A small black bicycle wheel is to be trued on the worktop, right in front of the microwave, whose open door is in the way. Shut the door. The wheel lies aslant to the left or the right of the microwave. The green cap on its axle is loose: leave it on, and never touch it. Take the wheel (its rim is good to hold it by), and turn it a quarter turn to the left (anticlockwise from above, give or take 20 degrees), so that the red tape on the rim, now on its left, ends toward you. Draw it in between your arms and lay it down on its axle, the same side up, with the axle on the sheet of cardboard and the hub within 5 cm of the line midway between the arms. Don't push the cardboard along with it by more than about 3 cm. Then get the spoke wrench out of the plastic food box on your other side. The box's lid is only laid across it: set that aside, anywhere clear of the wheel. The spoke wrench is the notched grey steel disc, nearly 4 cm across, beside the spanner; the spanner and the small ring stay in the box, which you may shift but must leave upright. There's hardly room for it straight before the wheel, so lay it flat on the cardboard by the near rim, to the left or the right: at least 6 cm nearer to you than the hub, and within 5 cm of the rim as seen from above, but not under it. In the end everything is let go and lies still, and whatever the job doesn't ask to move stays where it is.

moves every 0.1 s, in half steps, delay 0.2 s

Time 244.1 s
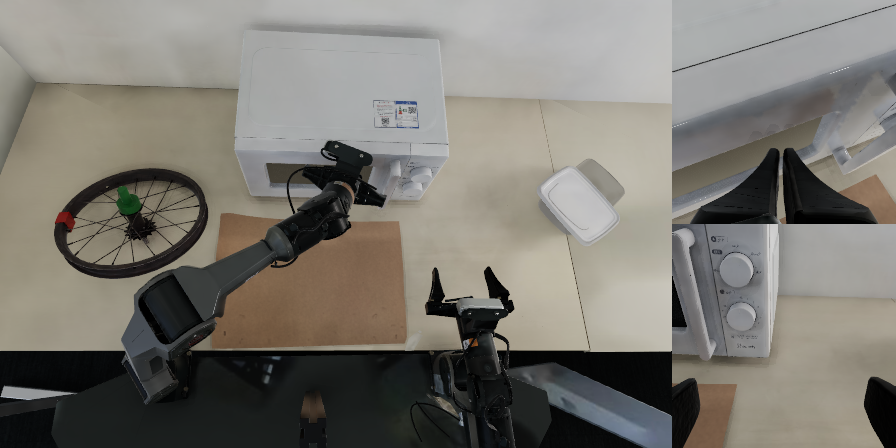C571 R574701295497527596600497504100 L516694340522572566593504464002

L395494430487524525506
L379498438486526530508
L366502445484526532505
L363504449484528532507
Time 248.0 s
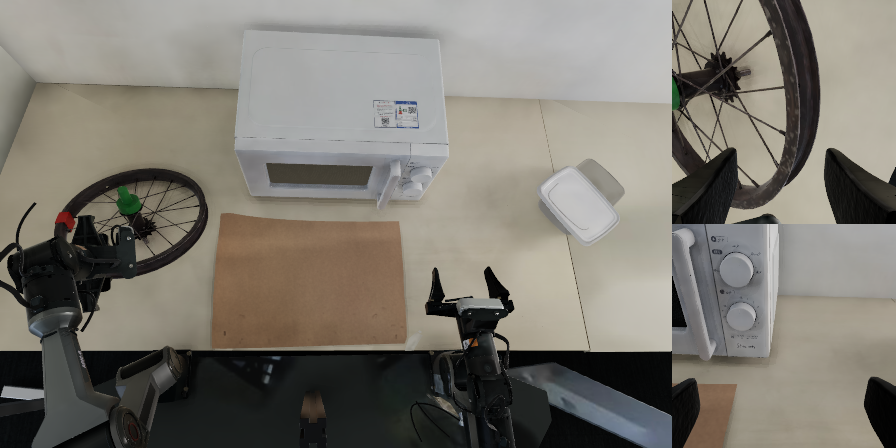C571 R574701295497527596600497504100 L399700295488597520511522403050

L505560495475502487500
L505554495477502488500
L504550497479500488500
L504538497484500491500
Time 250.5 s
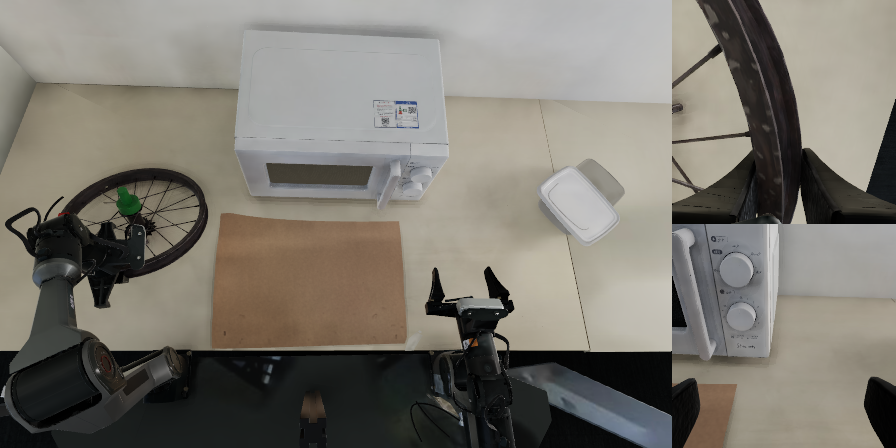C571 R574701295497527596600497504100 L401716293502600494514494401021

L557458508517476505490
L564460513519470504490
L569462516521466504490
L570462520523464503490
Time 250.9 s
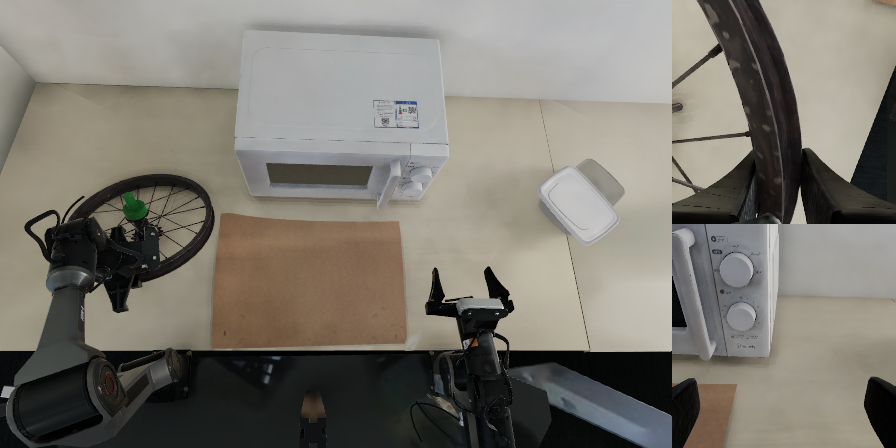C571 R574701295497527596600497504100 L410715289502600492524492403021

L570462524525462503490
L569460528527462501490
L570460530529462500490
L569458535529462500490
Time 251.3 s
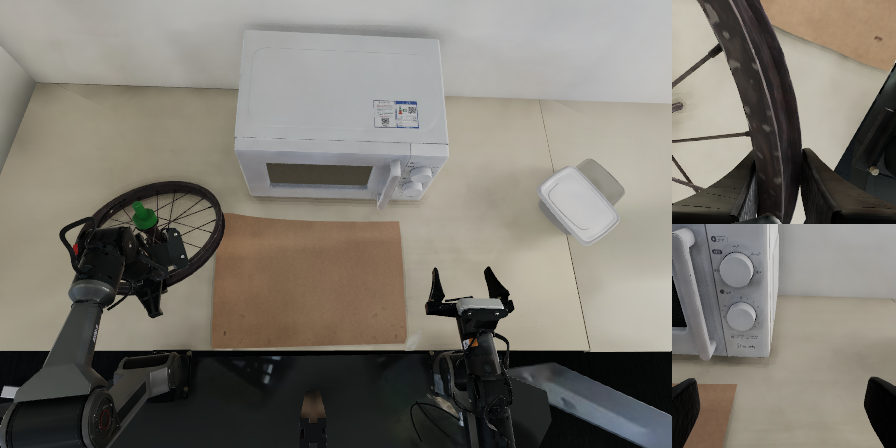C571 R574701295497527596600497504100 L422715286501600491541492409021

L569456537528462498490
L569456537528462498490
L571454538528462496490
L574452542527462494490
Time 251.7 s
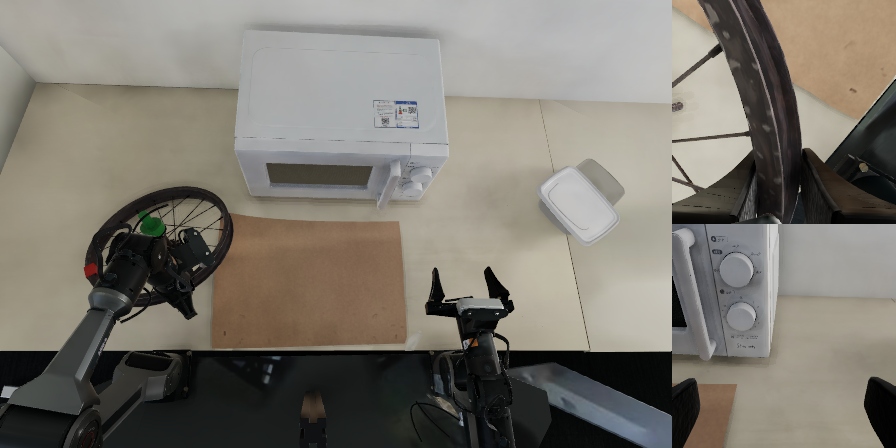C571 R574701295497527596600497504100 L434714284501600492558493419021

L579448545527462494490
L581450544527462494490
L584452541523462493490
L586454537521460494490
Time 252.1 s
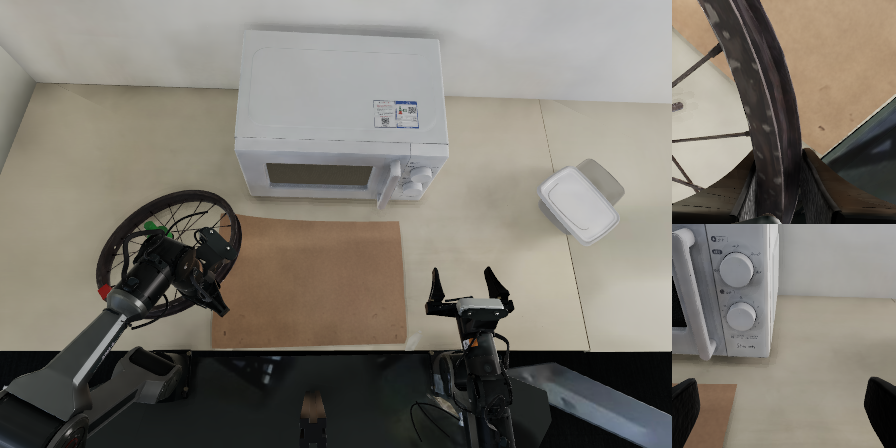C571 R574701295497527596600497504100 L447712284502600495574495433021

L589452534519460492490
L593452532517458492490
L597450533517458492490
L599450532515460493490
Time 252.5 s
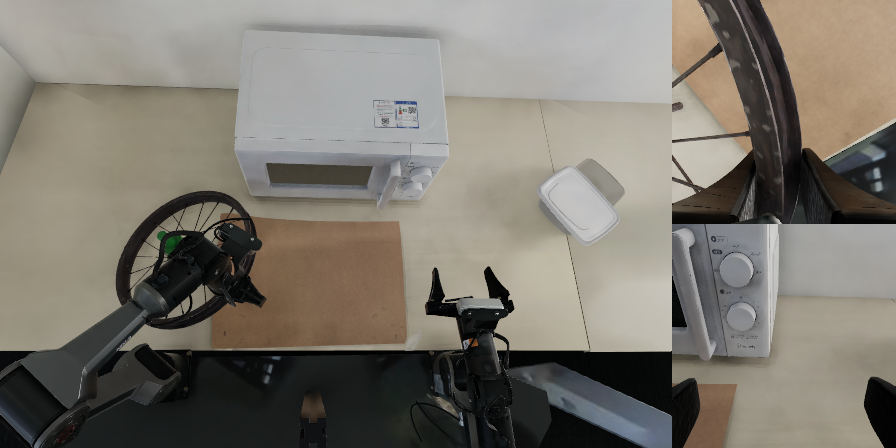C571 R574701295497527596600497504100 L462710285504600499587496451021

L601448534516462490490
L599448534516464490490
L597446535519466492490
L597446535519468492490
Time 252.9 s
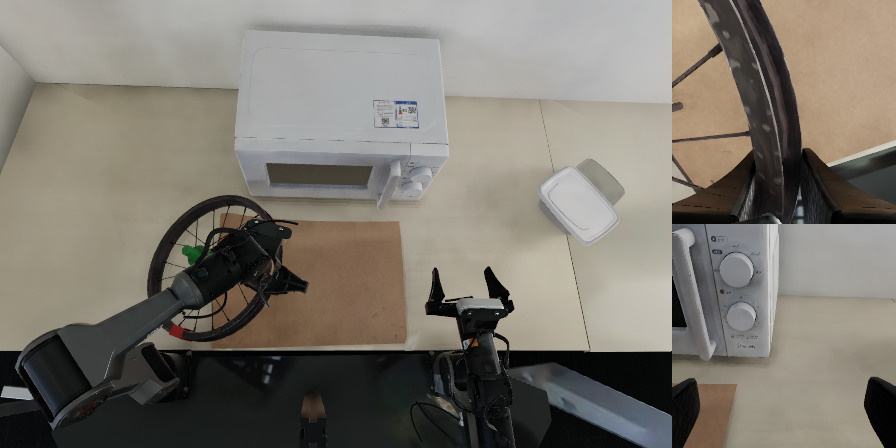C571 R574701295497527596600497504100 L481707287509600503596492473021

L597442533520472490490
L596440531522474489490
L590438528524478489490
L583434525526480488490
